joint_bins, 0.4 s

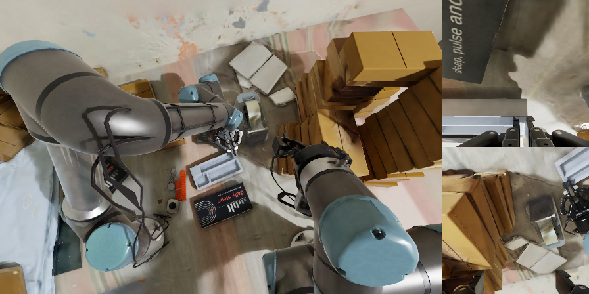R joints 105 -141 137 -128 -107 19, 281 -174 331, 70 -12 -71, 18 98 1, 87. L joints 55 -57 105 -102 -137 134, 350 -13 22, -74 -38 -55, 46 -89 0, 10. Camera 81 2 761, 37 5 -93, 7 -100 -3

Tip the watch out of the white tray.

128 128 128 128 128 128 253 128 128 128 128 128 128 0
